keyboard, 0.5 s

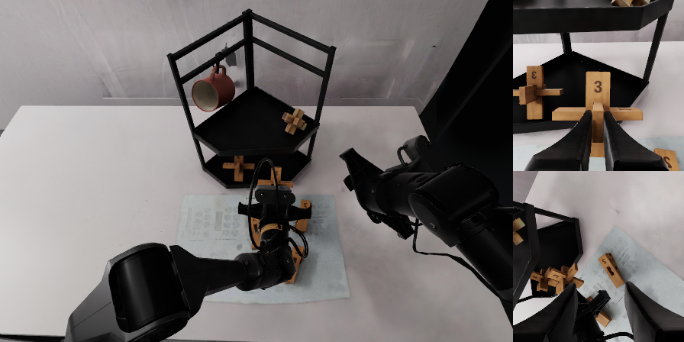R 185 454 269, -3 83 55, 59 47 -66, 41. L 40 606 363, 7 32 94, 100 1 -8, 8. Camera 715, -1 82 57, 100 1 0

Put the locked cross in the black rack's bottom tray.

R> a1 f1 x1 L> d7 f5 w35 x8
